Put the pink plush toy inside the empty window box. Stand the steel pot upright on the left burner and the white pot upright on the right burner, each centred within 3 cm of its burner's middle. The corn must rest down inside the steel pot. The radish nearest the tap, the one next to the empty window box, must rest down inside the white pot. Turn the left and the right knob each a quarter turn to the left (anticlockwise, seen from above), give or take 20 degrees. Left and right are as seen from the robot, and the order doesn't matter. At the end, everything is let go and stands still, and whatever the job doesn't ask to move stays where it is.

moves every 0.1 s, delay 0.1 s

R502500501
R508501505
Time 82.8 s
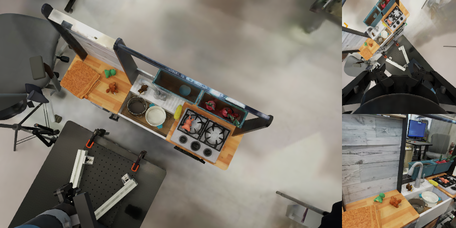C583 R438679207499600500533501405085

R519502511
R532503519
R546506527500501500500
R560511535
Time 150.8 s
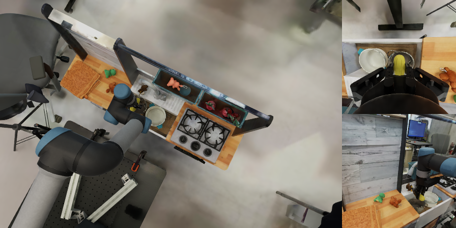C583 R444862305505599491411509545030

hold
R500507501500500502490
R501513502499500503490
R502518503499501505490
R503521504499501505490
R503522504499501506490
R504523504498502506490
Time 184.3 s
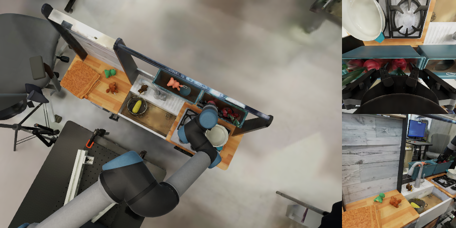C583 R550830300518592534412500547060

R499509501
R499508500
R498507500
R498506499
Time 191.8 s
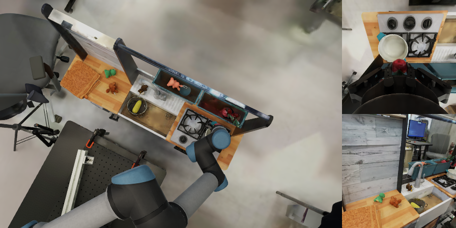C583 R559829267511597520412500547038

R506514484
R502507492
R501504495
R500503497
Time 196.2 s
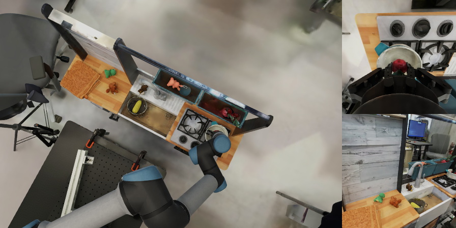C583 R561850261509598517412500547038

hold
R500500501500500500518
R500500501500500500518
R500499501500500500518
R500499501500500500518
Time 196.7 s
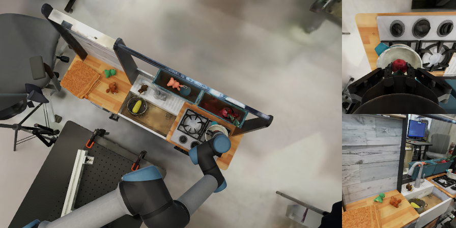C583 R561850261509598517412500547038

R500493500500500500516
R500487499
R499481499
R500476498
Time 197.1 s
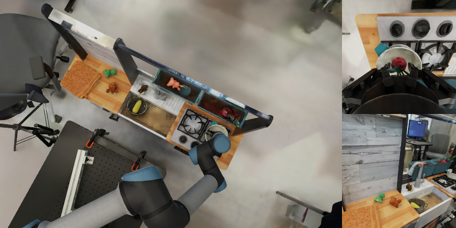C583 R561849261509598517412500547055

R500473498
R500474499
R500474498
R499473497
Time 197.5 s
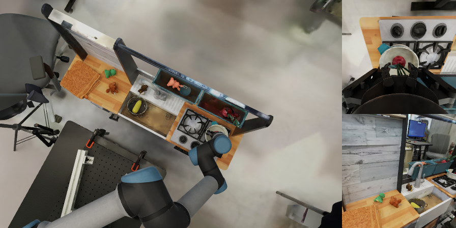C583 R560844261509598516412500547055

R500477497
R498478495
R496478493
R496482493
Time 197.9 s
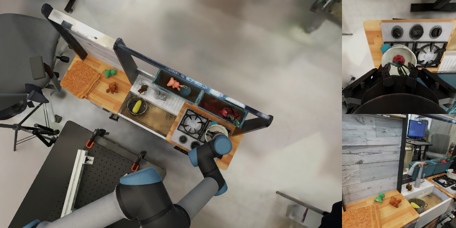C583 R560840260509598516412500547055

R494482491
R493482489
R492482488
R491481486
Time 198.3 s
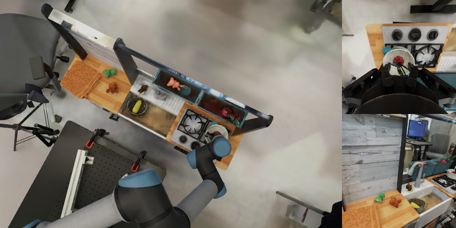C583 R558837257509598516412500547055

R491482487
R491481487
R491481486
R490481486
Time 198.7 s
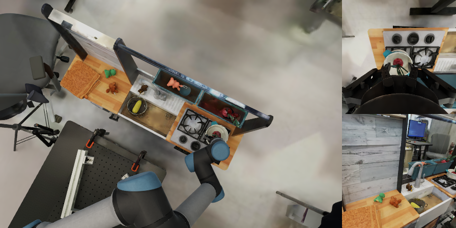C583 R555833254509598516412500547055

R490481485
R491482487
R493485490
R496489494
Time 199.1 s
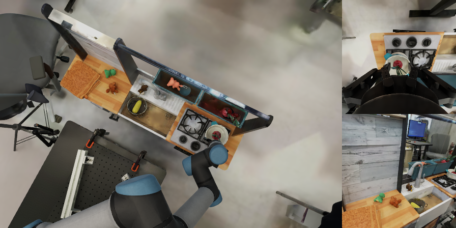C583 R553830250509598516412500547055

R498492497
R500493499
R501494500
R501495501
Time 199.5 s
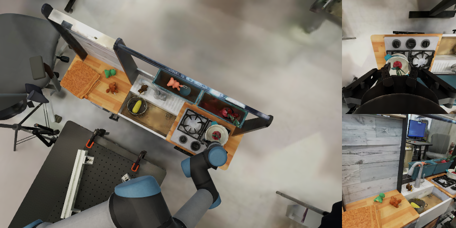C583 R552829249509598516412500547055

R501495501
R501495501
R501495501
R501495501
R502495502
R502496502
R501497501
R501498501
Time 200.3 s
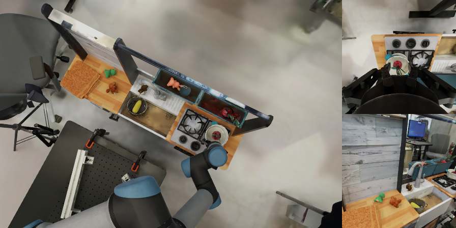C583 R552828249509598517412500547055

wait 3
R492504510500500501500
R470518535498499504500
R434538570495499507500
R390562604491498510500
R401556590492499509500
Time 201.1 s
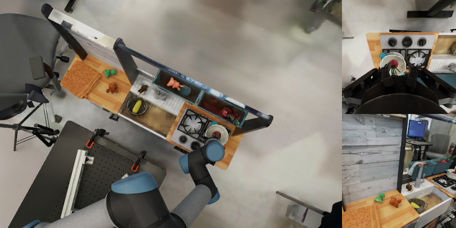C583 R546831256507599515412498547055

R422544567493499507500
R396554574491499507500
R418542555493499505500
R376559571489498506500
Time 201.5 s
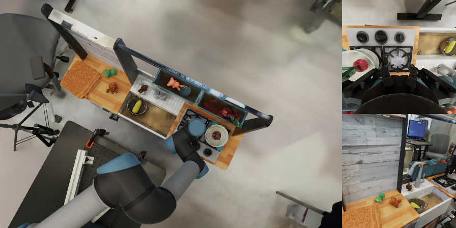C583 R523843276500600509412496546055

R399548554491498505500
R366561561487498505500
R395548544490498503500
R374555543488498502500
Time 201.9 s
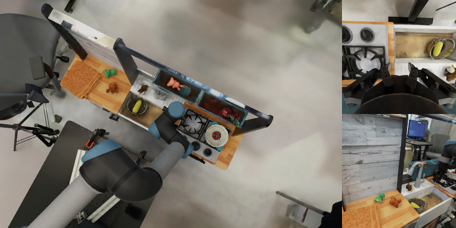C583 R497855292495600501411495545055

R404542529491499501500
R397544525490499501500
R412537518492499500500
R435528512494499500500
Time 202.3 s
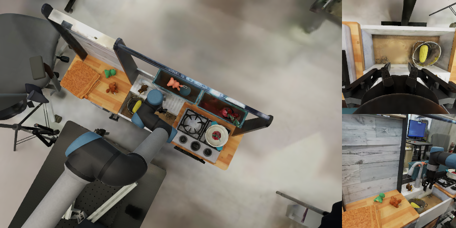C583 R472865301494600493411498545055

R457520506496499500500
R475513502
R487508500
R493506499
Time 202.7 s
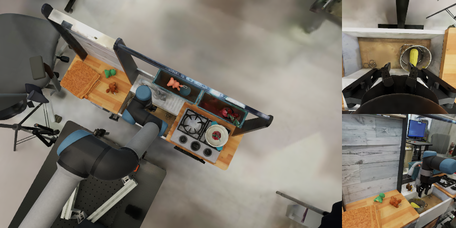C583 R460870303494599489410499544055

R495505498
R496504498
R497504498
R497504498
R497504498
R497504498
R497504498
R498504498
R498503499
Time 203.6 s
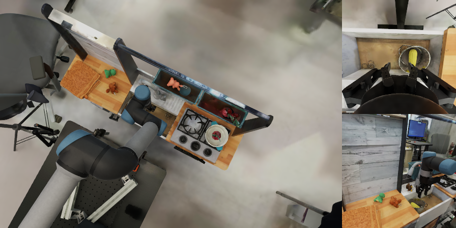C583 R459870303494599489410499544055

R499502499
hold
hold
hold
R500504500500500500471
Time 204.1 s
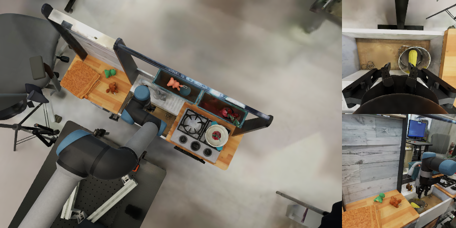C583 R458871303494599488410500544055

R500508499500500500471
R500511499500500500471
R499512499
R499512499500500500483
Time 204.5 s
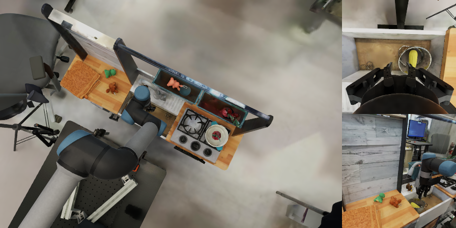C583 R458872303494599488410500544037

R499512499
R500511499
R500510499
R500509499
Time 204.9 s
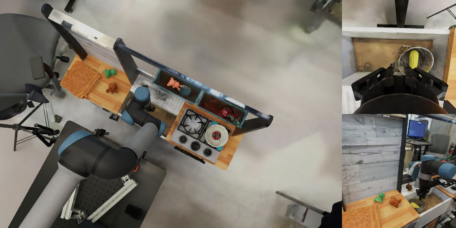C583 R458875302494599488410500544026

R500508499
R500507499
R500506499
R500506499
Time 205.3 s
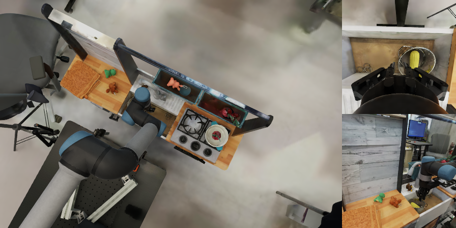C583 R458877302494599488410500544026

R500505500
R500505500
R501504500
R501504500
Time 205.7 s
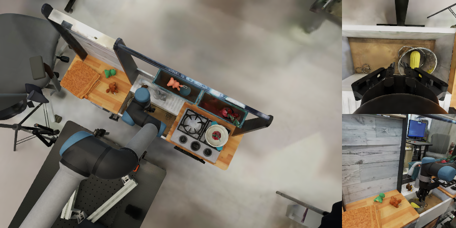C583 R458879302494599488410500544026

R501504500
R501504500
R500504500
R500504500
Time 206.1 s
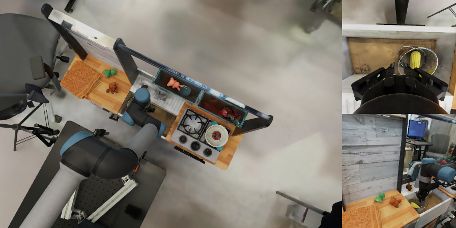C583 R458880302494599488410500544026

R500504500
R500504500
R500503500
R500502500
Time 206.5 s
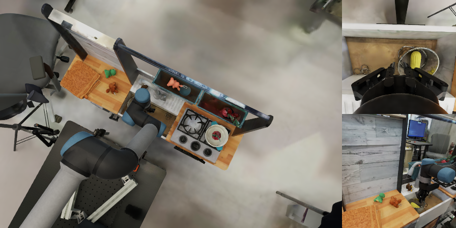C583 R458881302494599488410500544026

hold
hold
hold
hold
R501500500500500500474
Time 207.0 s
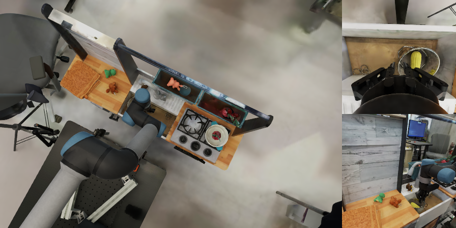C583 R458881301494599488410500544026

R501500500500500500474
R501500500500500500474
hold
R500500500500500500485
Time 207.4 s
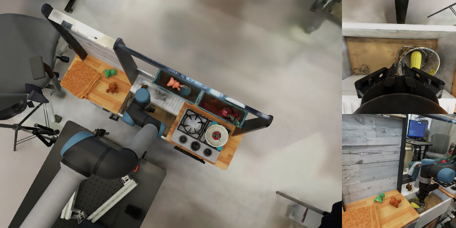C583 R458881302494599488410500544011

R500499499500500500494
R500499499500500500494
R500499499500500500494
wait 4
R500493498
R500487497501501500494
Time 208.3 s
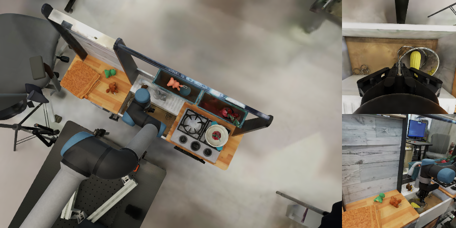C583 R458881301494599488410500544007

R500482496
R500477496501502500494
R501474497
R501473497501503499494
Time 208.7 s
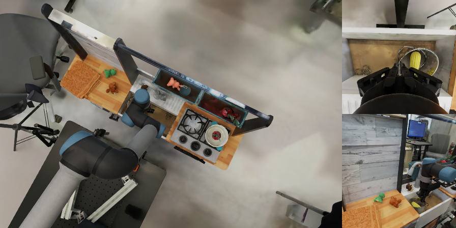C583 R457878300494599489410500544006

R501472497501503499494
R501472497502503499494
R502476498
R501477497502502499494
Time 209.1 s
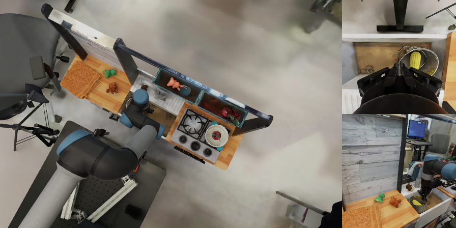C583 R457873299494599489411500546006

R501477496502503499494
R500475494502504499494
R500474493502504499494
R499473492503504499494
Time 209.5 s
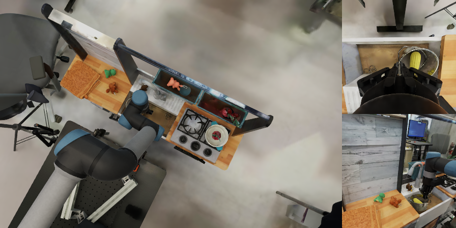C583 R456868298495599491412500548006

R499473492503504498494
R499476493503504498494
R499476493503504498494
R499475493502504499494
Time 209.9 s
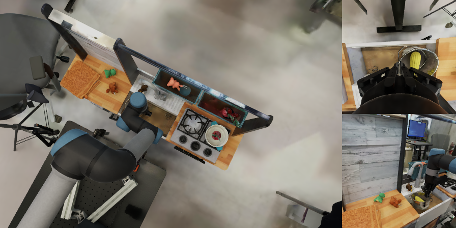C583 R456863296496600493414500551006

R499474493502504499494
R499473493502505499494
R499473492503505498494
R499473492503505498494
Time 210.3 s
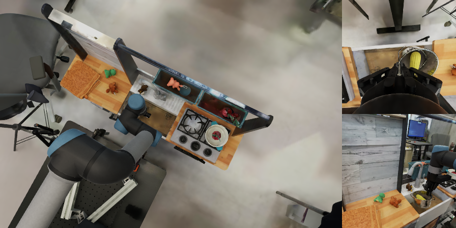C583 R455858294496600494416500554006

R499476493503504498494
R499476493503504499494
R499476493502504499494
R499475492502504499494
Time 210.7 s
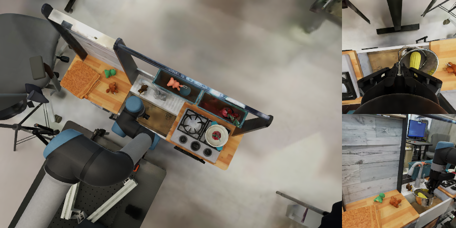C583 R454853292498600497417500557006

R499474492502504498494
R499473492503504498494
R499473492503505498494
R500475493503504498494
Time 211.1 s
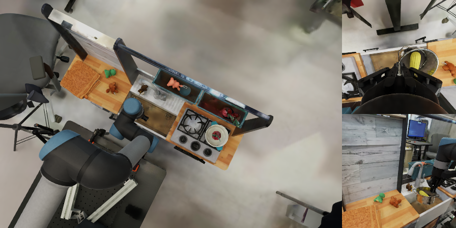C583 R453848290499600498419500559006

R500481495502503499494
R501486497
R501491498
R502493499
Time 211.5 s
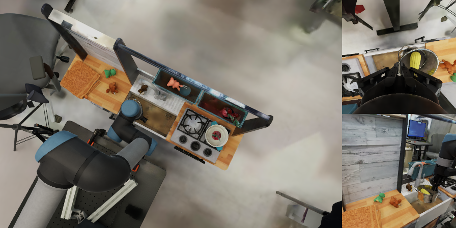C583 R453844288500600500421500561006

R502495500
R502495500
R502496501
R502496501
R502496501
R502496501
R502496501
R501496501
R501497500
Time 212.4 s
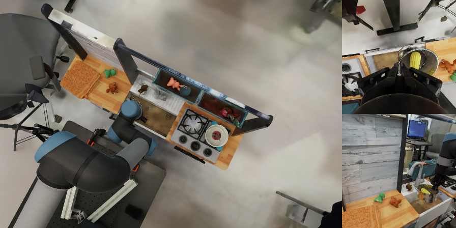C583 R453843288500600500421500561006

hold
hold
hold
hold
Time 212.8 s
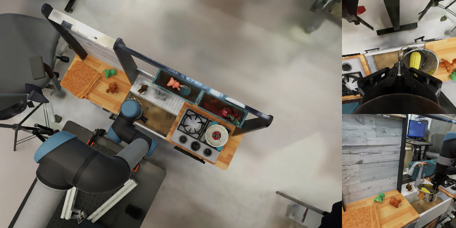C583 R454842288500600500421500562006

hold
R517501498500504500494
R563500490500513500494
R624498474500525500494
R615499475500523500494
R658498452500531500494
R622500459499524500494
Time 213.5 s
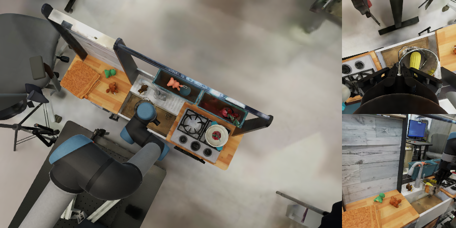C583 R475841285500600501431500573006

R649498437499530500494
R612499448499523500494
R623498433499526500494
R589500447500519500494
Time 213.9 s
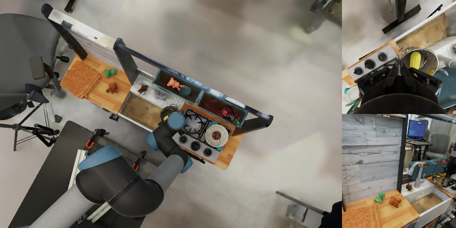C583 R507840273500600500449500586006

R578500450500517500494
R552501465500511501494
R532502477500507501494
R517503487500504501494
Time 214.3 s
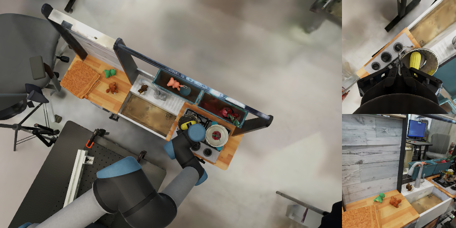C583 R527839261501600500462500593006

R508504493
R503504496
R500504498
R499504499
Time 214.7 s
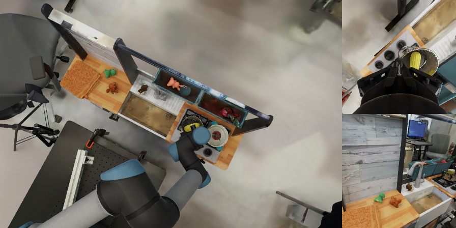C583 R531839259500600501464499593006

R499504499
R499504499
R499504499
R499503500
hold
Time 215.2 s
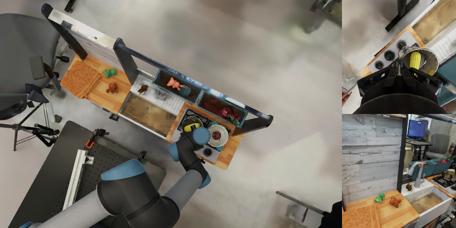C583 R530840259500600501465499594006

hold
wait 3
R501502502
R502504504499500499494
R503506505
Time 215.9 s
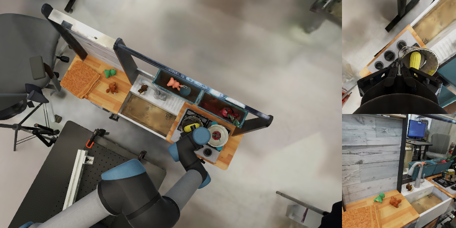C583 R530840259500600500465500594006

R503508506
R503508506499500498494
R503508506
R502507505
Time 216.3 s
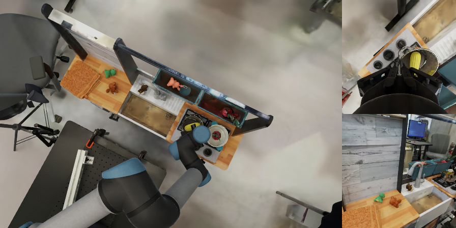C583 R531842260501600500465500594006

R502507505
R502506504
R502506504
R502505504
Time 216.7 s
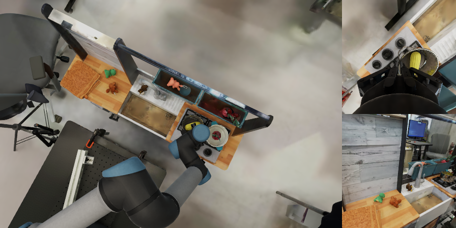C583 R532843261501600499465501594006

R502505503499500499494
R502504503
R501504502
R501504502
